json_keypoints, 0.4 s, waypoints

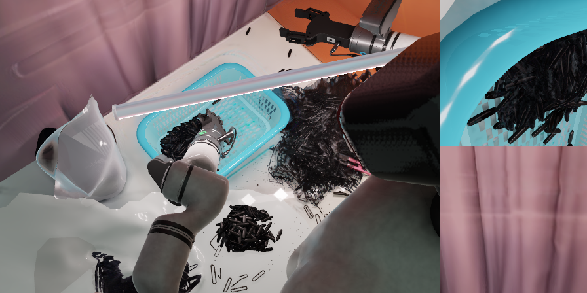R 424 -317 147, 93 26 -26, 27 -96 -2, 62. L 386 -62 52, 47 -54 -69, 82 -1 57, 4. Camera 68 206 789, 33 -28 -90, -66 -76 0
{"right": {"points": [312.3, -347.9, 178.0, 412.9, -277.0, 147.3, 434.8, -356.1, 146.0]}, "left": {"points": [329.3, 2.9, 134.9, 395.9, -62.5, 58.5, 375.9, -62.3, 44.7]}}

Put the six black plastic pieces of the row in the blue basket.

{"left": {"points": [335.0, 2.2, 123.0, 399.8, -63.7, 45.8, 383.4, -63.6, 34.5]}}
